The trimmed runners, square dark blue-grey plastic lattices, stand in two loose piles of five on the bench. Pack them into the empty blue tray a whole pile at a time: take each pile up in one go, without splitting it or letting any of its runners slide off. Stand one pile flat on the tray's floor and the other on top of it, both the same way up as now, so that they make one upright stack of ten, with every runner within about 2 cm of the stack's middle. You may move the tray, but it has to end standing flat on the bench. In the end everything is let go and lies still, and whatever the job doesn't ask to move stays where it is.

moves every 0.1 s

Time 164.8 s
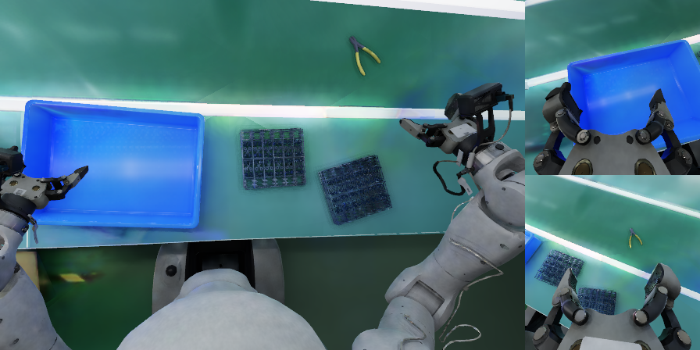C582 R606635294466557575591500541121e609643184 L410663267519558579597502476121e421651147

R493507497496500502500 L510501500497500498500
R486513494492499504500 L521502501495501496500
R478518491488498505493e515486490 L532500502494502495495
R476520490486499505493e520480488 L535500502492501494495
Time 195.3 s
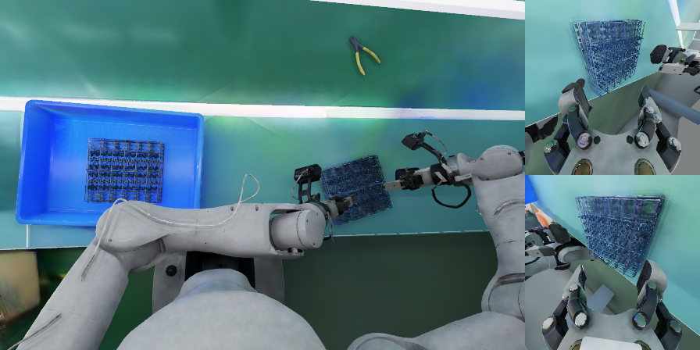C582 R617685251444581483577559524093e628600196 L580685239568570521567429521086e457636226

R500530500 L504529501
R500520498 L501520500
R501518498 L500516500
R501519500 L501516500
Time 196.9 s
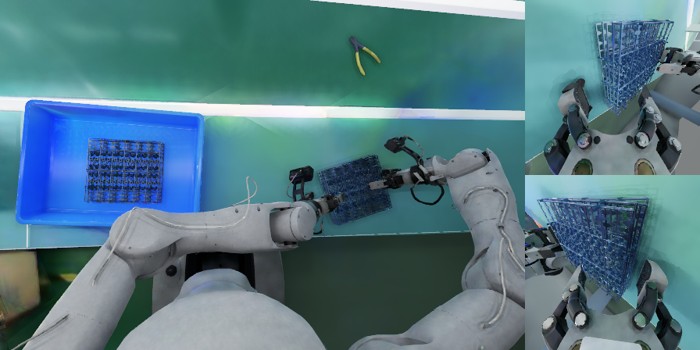C582 R617703251444581483577559524093e624606205 L581702240568570521567429521086e461638222

R500503499 L499503499
R499503498 L499503500
R499503498 L498503500
R499503498 L498503500
R499503498 L498503500
R499503498 L498502500
R499503498 L498502500
R499503498 L498502500
R499503498 L498502500
R499503498 L499502500
R499503498 L499502500
R499503498 L499502500
R497500497 L500499500
R494497496 L501497501
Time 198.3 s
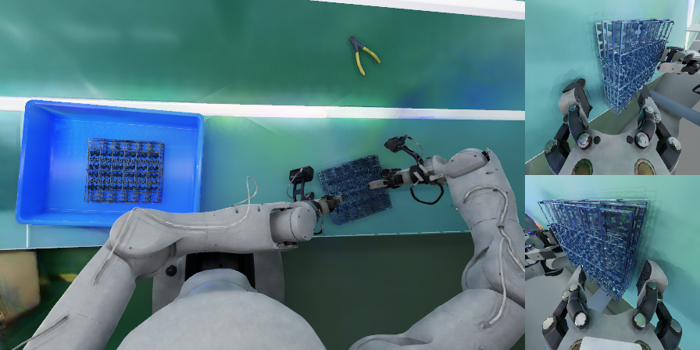C582 R617703251444581482577559524093e624606205 L581702240568570521567429521085e461638222

R491497495 L502497501
R491498496 L504497501
R491499496 L505497502
R491500496 L505497502
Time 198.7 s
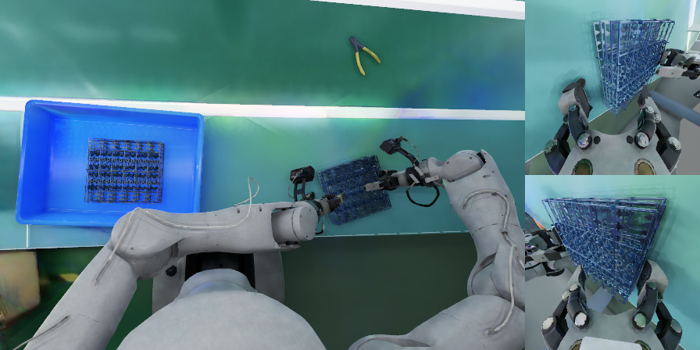C582 R613703249444581482577559524093e625604202 L582702240567571521568429521085e462638222

R491500497 L505497502
R492500497 L505497502
R494500497 L504497502
R495500497 L505497502
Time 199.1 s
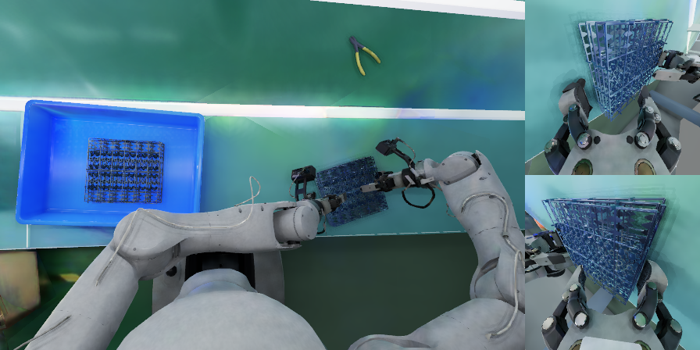C582 R610703248444581482577559524093e626604201 L583702240567571521568430521085e463638222

R495500497 L507497503e506501495
R496500498 L507496503e506502495
R496499498 L506496502
R497499499 L506496501
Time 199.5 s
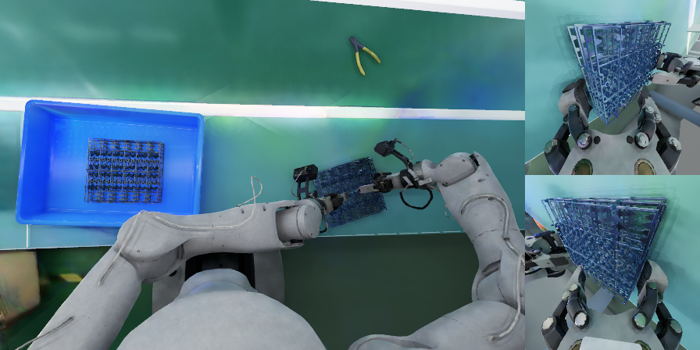C582 R609702248444581482577559523093e627603200 L584702241567571521568430521085e464638220

R497498499 L506495501
R496499500 L505495501
R496499500 L504495501
R496500500 L504495501
R496500500 L504495501
R496500500 L504495501
R496500500 L504495501
R496500500 L504495501
R496500500 L504495501
R496499500 L504495501
R496499500 L504495501
R496500500 L504495501
R497500500 L504495501
R497500500 L504495501
R496498500 L504493501
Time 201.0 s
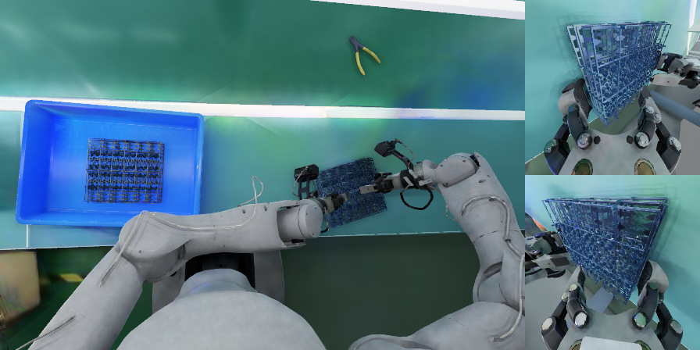C582 R609702248444581483578558523095e627603199 L585702241567571521568430521086e465638220

R496496500 L504491501
R496490500 L504486501
R497487500 L505480501
R498482501 L507474501
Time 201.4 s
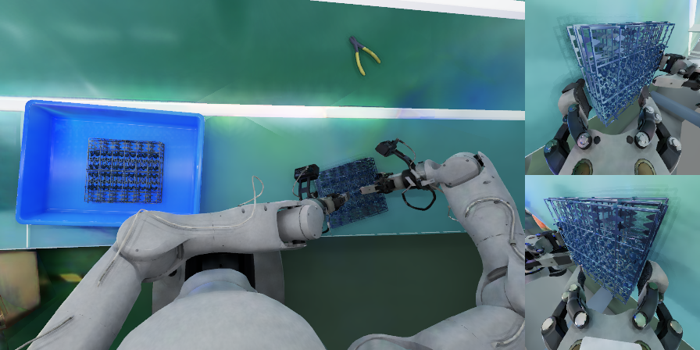C582 R608698247444581482578559523095e628601197 L584699241566572521569431521086e464637221

R499478500 L507470501
R498475501 L506467502
R498474502 L506466502
R498484502 L506476502
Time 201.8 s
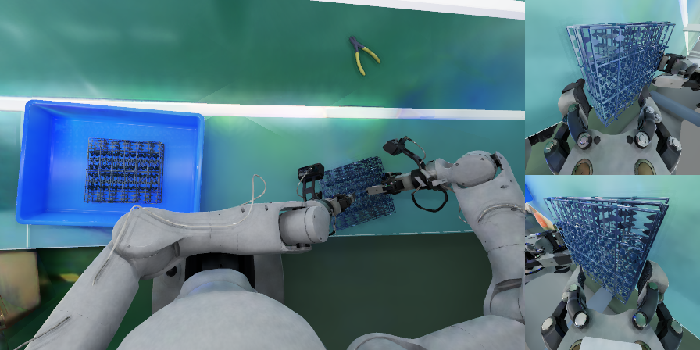C582 R608690247444581482578558523095e629599193 L584690241566572521569431521086e463636223

R498494501 L506486502
R497499500 L505491501
R497499500 L505491501
R497499500 L505492501
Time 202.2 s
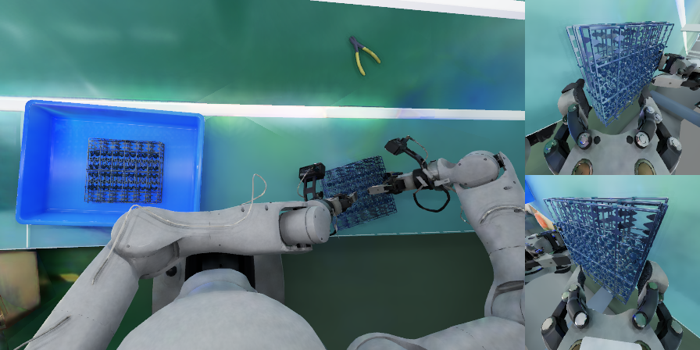C582 R609689248444581483578558523095e629599192 L584689241566572521569430521087e463636223

R497499500 L505493501
R497500500 L505493501
R497500500 L505493501
R497500500 L505493501
R497500500 L505493501
R497499500 L505493501
R497500500 L504493500
R497500500 L504493500
R497500500 L504493500
R497500500 L504494500
R497500500 L504494500
R497500500 L504494500
R497500500 L504494500
R497500500 L504494500
R497500500 L504494500
R497500500 L504494500
R492493500 L499488501
R487487500 L494481501
R481479501 L488474503
R477475501501500501500 L484470503500501498500
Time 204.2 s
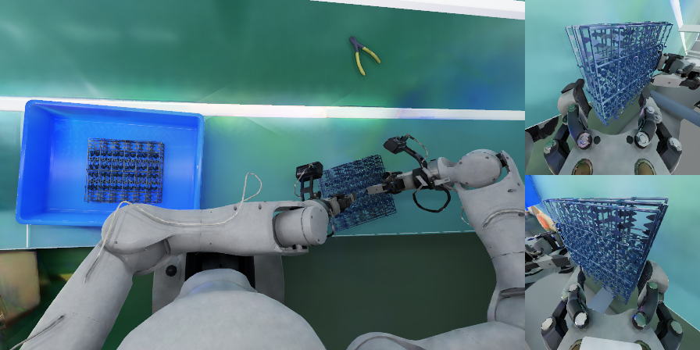C582 R604683248444581483578558522095e630598189 L580683241566572520569431521087e458636225

R472476502 L479472505e475491517
R468480502501501501500 L476476505501502498500e472489519
R465486501 L472483506502502498500
R463491501500501502500 L470488505501502498500
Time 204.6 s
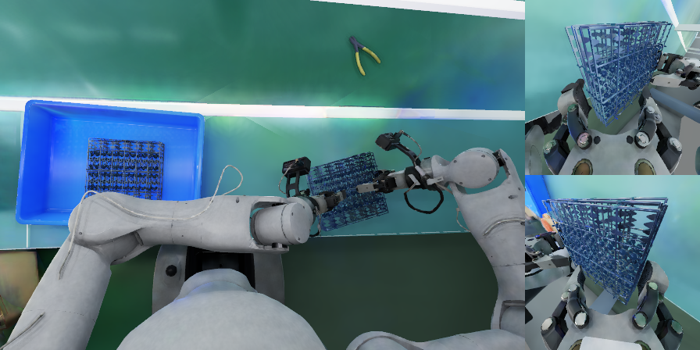C582 R592677249444582485579558521096e630597186 L568677243567571519569430519087e446634231

R462495501 L469491504e466488513
R462497501500501503500 L469493505500502499500e466484513
R462498501 L469495505501503499500
R462498500499500503500 L469496505
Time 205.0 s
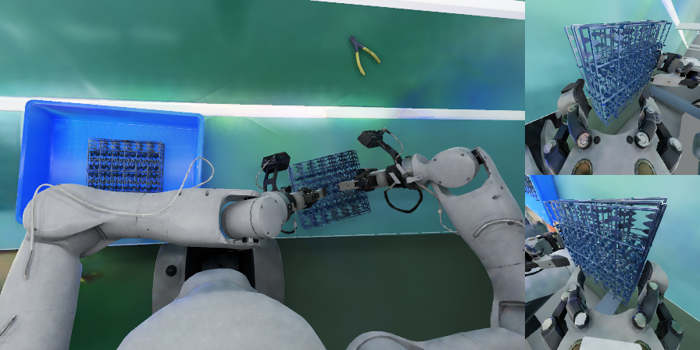C582 R581676250443581486579559519096e630597187 L556676244568571517569430518087e434630234

R461499500499501502500 L468496504501502499500
R462499500 L468496504e467482505
R462499499500500503500 L468496504501502499500e467479504
R462498499500501503500 L468497504501503500500
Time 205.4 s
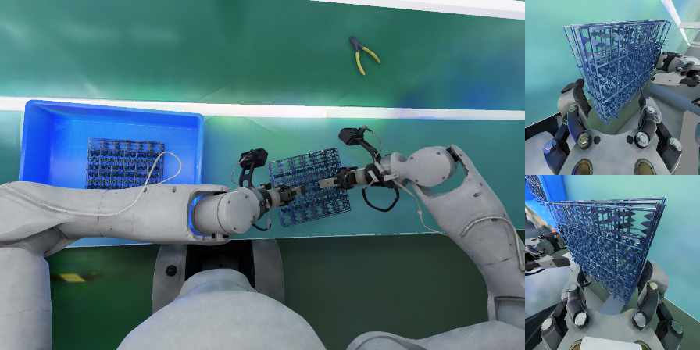C582 R565676252441580488578560516096e629597191 L541676246568571515570430515087e418623235

R462499498 L468497504
R462499499499500502500 L468497504500502499500
R462499499499500502500 L468497504
R462498499499500502500 L468497504501502499500
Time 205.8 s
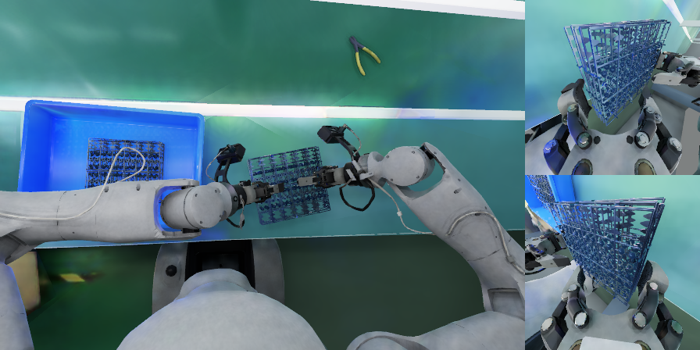C582 R552676253439579489578561513096e628598197 L527676248569571513570430514087e405618232

R462498498499500502500e495509514 L468497503501503499500
R462498499500501503500e494511514 L468497504
R461499499500501503500 L468497504500502499500
R462499498 L469497503
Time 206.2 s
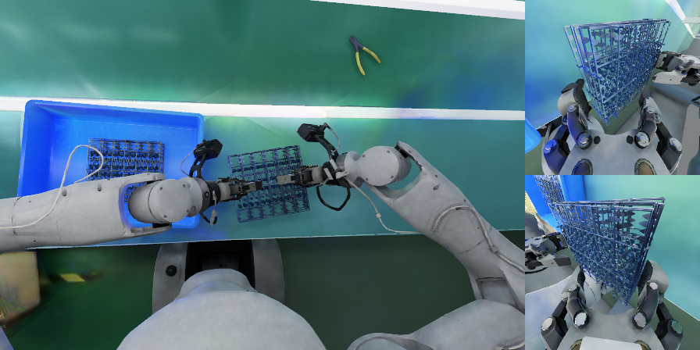C582 R538676253438578491577563511096e626601203 L513676249569571511570430512087e393611227

R462498499500500502500 L468497504501502499500
R462497499 L468497503501502499500
R462497498500500503500 L468497503500502500500e478492478
R461497499500501503500 L468497503500502500500e480493478
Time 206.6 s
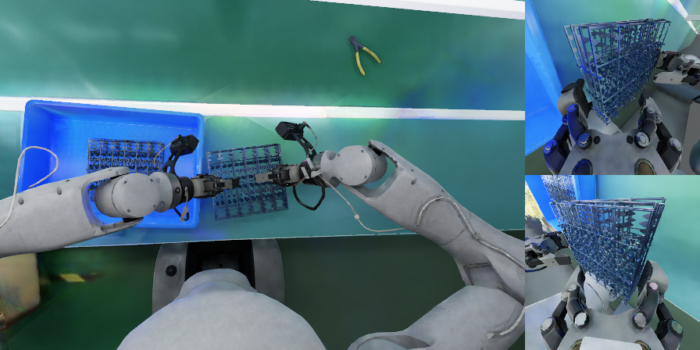C582 R524676254436577493576564509096e622604210 L499675251569571509571430509087e384606219

R462498499 L469497504500502499500
R462498499500500502500 L469497503
R462497500500500502500e484517518 L468498504500502499500
R462497500499501502500e483518517 L469498503
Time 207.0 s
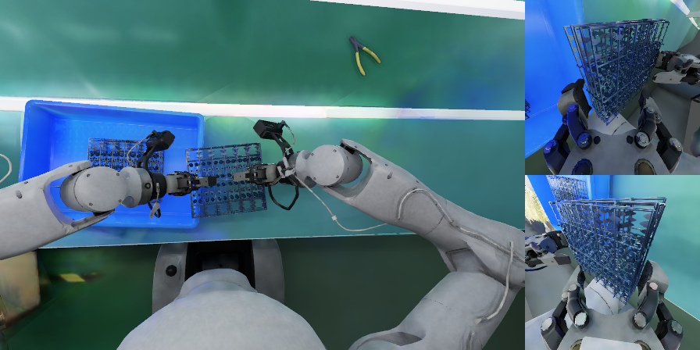C582 R511676255436576494576565506096e616608218 L486675253570571507571430507087e377602211

R461498501500501503500 L468498504500502500500
R462498500500501503500 L468498503
R462497500 L469498504501502499500e490496480
R462497500500501502500 L469498504e491497481
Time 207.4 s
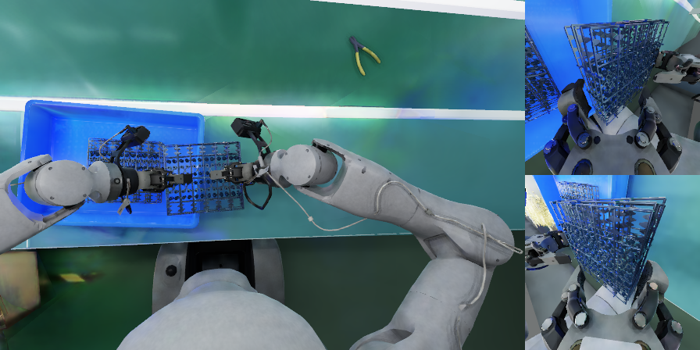C582 R497676256434575496575566504096e608613225 L472675254570571505571430505087e372598203

R462497501 L469498504500502499500
R462497501500501503500 L469498503
R462497502500501503500e474517512 L468498504500502499500
R462497501500501503500 L469498504
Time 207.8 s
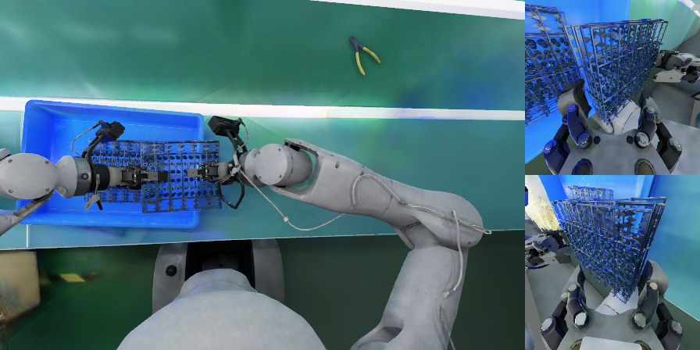C582 R483676257433574497574567502096e599618231 L458675256571571503571429503087e370596197

R461497501501501503500 L468499504500502500500
R461497501500501502500 L469499503
R462496501500502502500 L469499504500502500500
R462496502500502503500 L469498504
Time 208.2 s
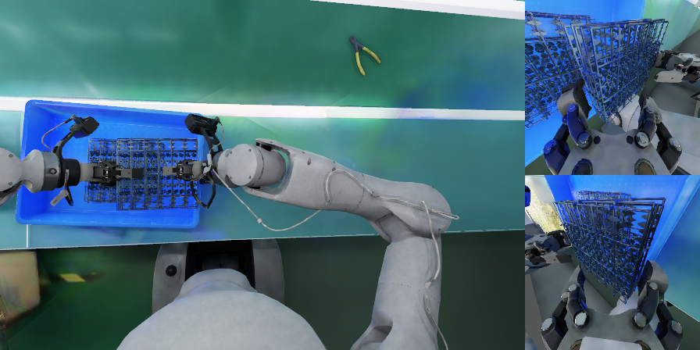C582 R470676257432573499573568500096e588623235 L444675258570571501571430501087e369594194

R462497501 L469499504500502499500
R462498502500501502500 L469500504
R462501502501502502500 L469503504500502500500
R465503501 L472505504
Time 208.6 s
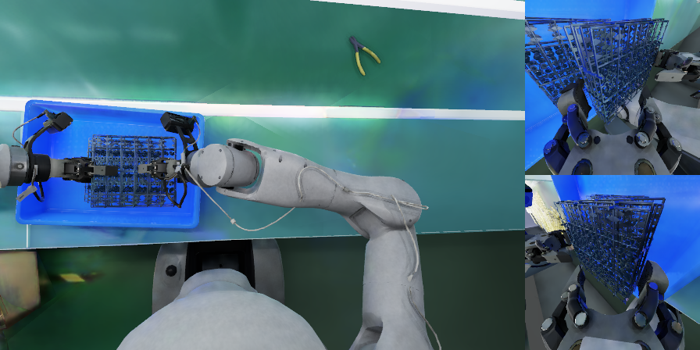C582 R456677258430572501572570499096e577627238 L430676259570571499571430499087e368593192

R477502500e481498506 L484505502e501507500
R483505501500501501500e485496505 L490507501499501499500e501508502
R484507503 L492508501
R484507502 L492508501
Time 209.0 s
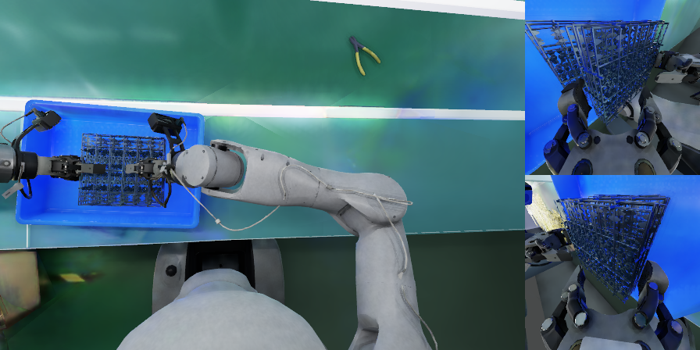C582 R449679258430572502572570498096e570627239 L423679260570571499571430498087e369595193

R487505501 L494507500
R490504501 L497505500500501499500
R492503501501501501500 L499504500
R493503501 L500504500
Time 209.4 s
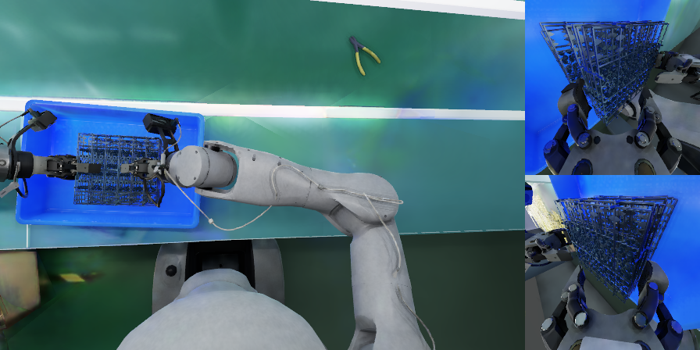C582 R446681259430572502571570497096e567627239 L420681261570571499571430498087e369596194

R493503501e494495503 L500504499
R493502501e494494504 L500503499
R493501502 L500503500499502499500
R493501502 L500503500
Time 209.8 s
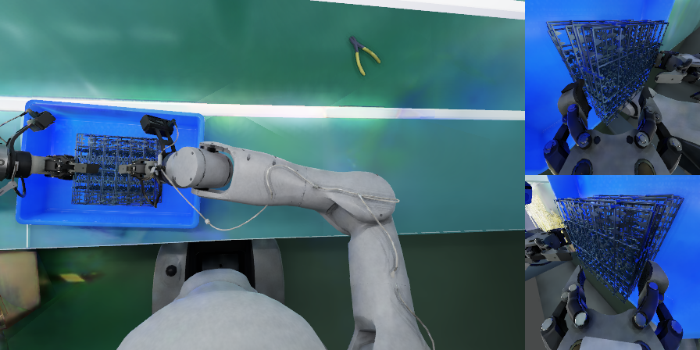C582 R444683259430572502571570497096e565627240 L419683261570572497572430497087e369597195

R495500502 L502502500
R497499502 L504500499
R498498501 L505500499
R498498501 L505500499
R498498501 L505500499
R498498501 L505499499
R498498501 L505499499
R498498501 L505499499
R498498501 L505499499
R498498501 L505499499
R498498501 L505499499
R498498501 L505499499
R498498501 L505499499
R499504501 L504506499
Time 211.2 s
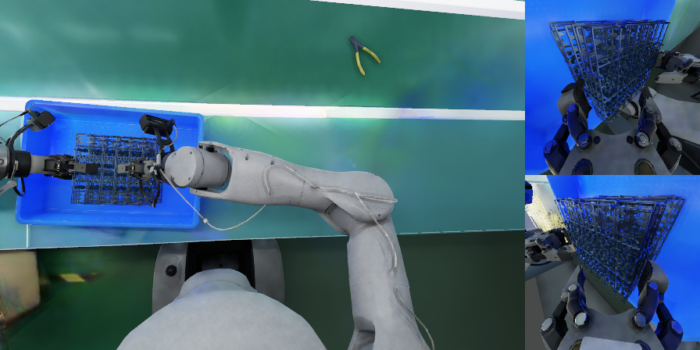C582 R444684259430571503571570497096e564627240 L418684261570572497571430497087e370597195

R499511501 L503512499
R499512501 L503513499
R500510501 L503511499
R500506501 L503508500
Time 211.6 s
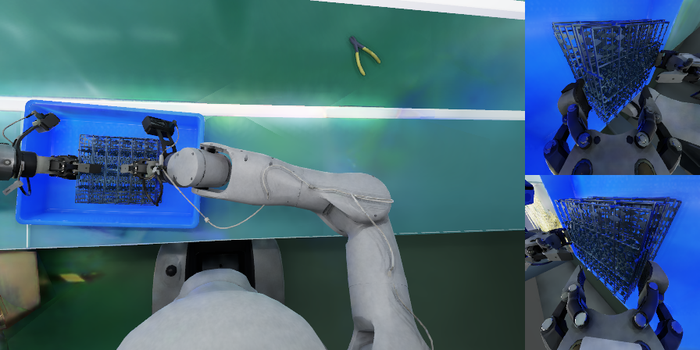C582 R444688259430571503571570497096e564628239 L418688261570571497571430497087e370599197

R499505500 L502506499
R501502501 L500503499
R503500500 L498501499
R505500501 L497500500
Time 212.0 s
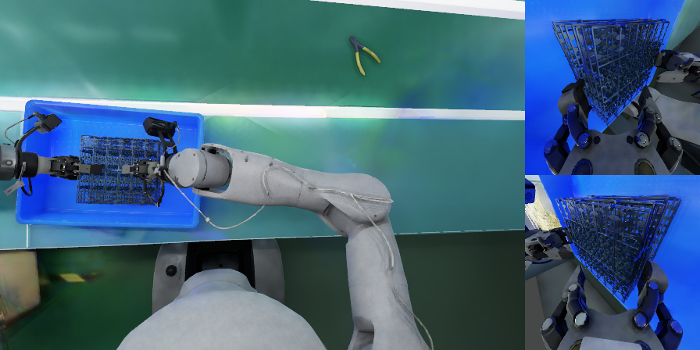C582 R444689258429571502571571498095e565628239 L418689261571571497571429497086e371600198

R507501501 L494500500
R508501502 L493500501
R509501502 L492500501
R509501503 L492500501
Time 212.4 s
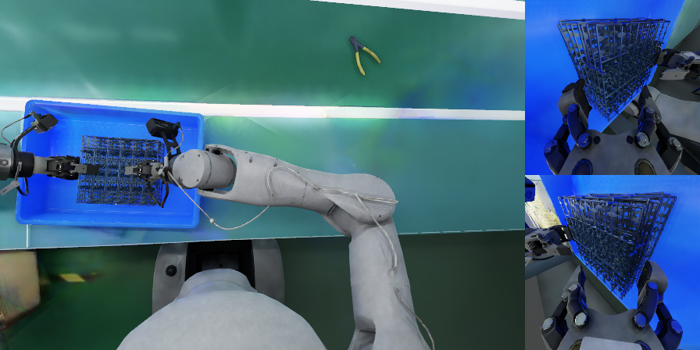C582 R446688258429570502570571498094e567628239 L416689261571570496570429497086e371600198

R509501503 L492500501
R507501503 L494500501
R505502503 L497500501
R503502503 L498500501
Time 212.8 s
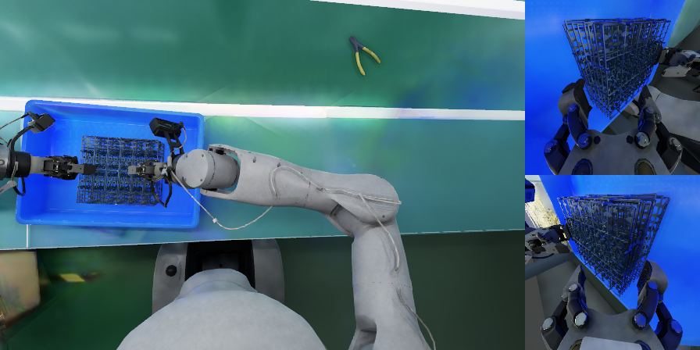C582 R448688258429570502570571498094e568628239 L415689261571571496570429497086e371600198

R503502503 L498500501
R503502503
R503502503
R502501502
R501501501
R501501501
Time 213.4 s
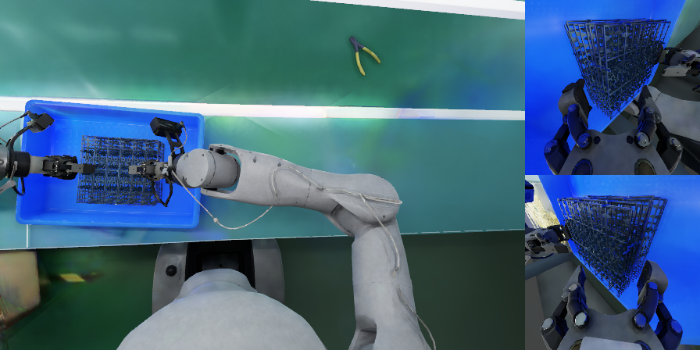C582 R448688259429571503571571498094e569628239 L414689261571571497571429497086e370599197

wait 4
R502491500500501500506 L498492500500500502506
R505481500500501500506 L497483500501500504506
R505470499500500501512 L496473501501500505515
R507467500500500501509 L496469500501500505512
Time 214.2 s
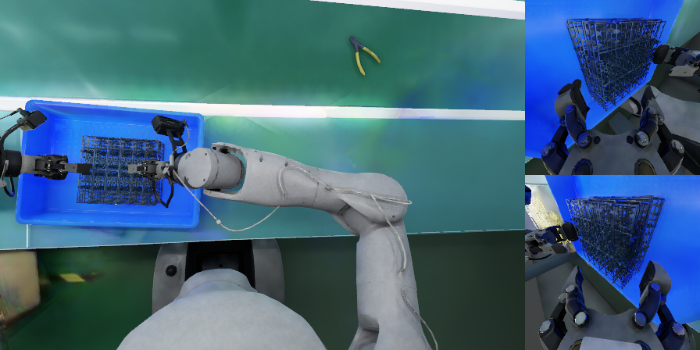C582 R451681258430571503571570497104e571626239 L413682261566575497575434498098e369596194

R507465500500500501513 L496467501502500505518
R507465500500500501509 L495468501501500506512
R506469500500499501511 L496472501501500505514
R505474500500499501507 L498477501501501504509
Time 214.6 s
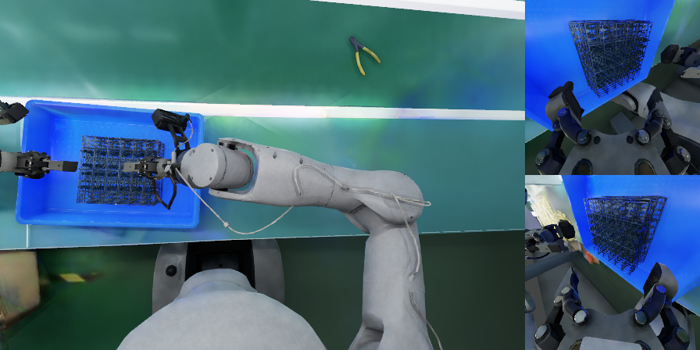C582 R454669259430571503571570497118e575622240 L411670261560580497580440497117e368591189

R503485499e505487504 L499488500501501502505
R500494499e502491503 L500495501
hold
hold
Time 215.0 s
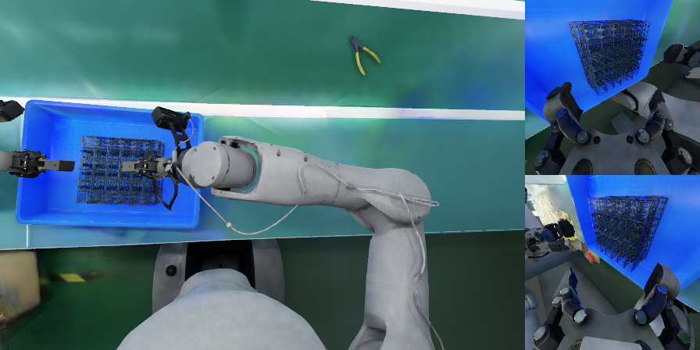C582 R454667259429571503571571497120e576619241 L411668261559581498581441496120e367591189

hold
hold
hold
hold
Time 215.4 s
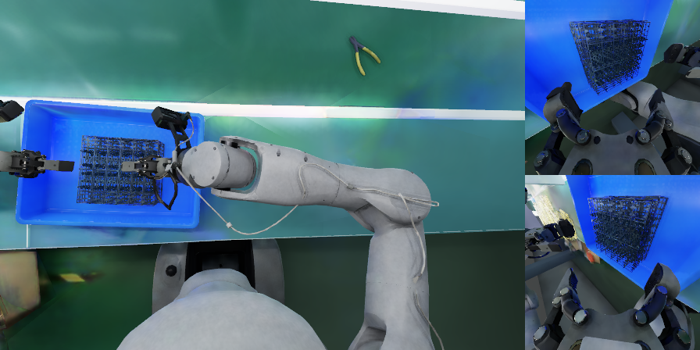C582 R454667259429571503571571497120e576619241 L411668261559581498581441496120e367591189

hold
hold
hold
hold
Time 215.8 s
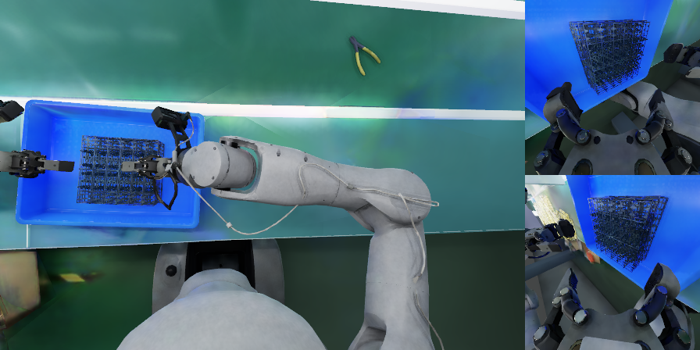C582 R454667259429571503571571497120e576619241 L411668261559581498581441496120e367591189

hold
hold
hold
hold
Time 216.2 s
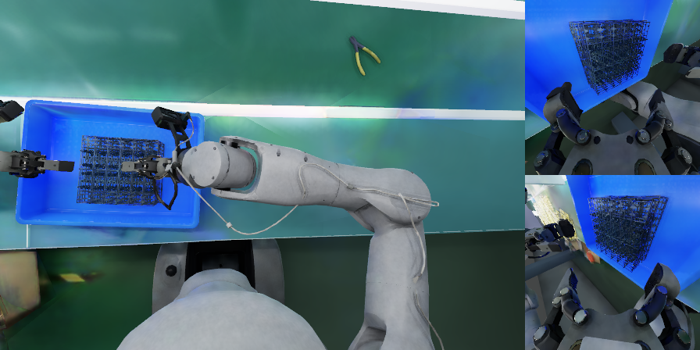C582 R454667259429571502571571497120e576619241 L411668261559581498581441496120e367591189

done
